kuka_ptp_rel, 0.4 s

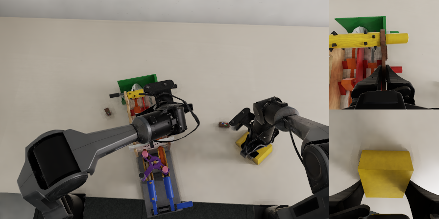R joints 13 101 -44 -8 49 -26, 214 -274 20, -20 -18 -96, 69 -72 -1, 72. L joints -59 107 -72 34 56 -89, 296 42 111, 46 16 -87, 26 -97 -4, 7. Camera -3 12 840, 38 3 -93, 5 -100 -1

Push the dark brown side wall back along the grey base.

R: GRIP(58.0)
L: PTP_REL {A1 0.50, A2 1.07, A3 -1.95, A4 -0.52, A5 0.10, A6 1.84}
L: GRIP(0.0)
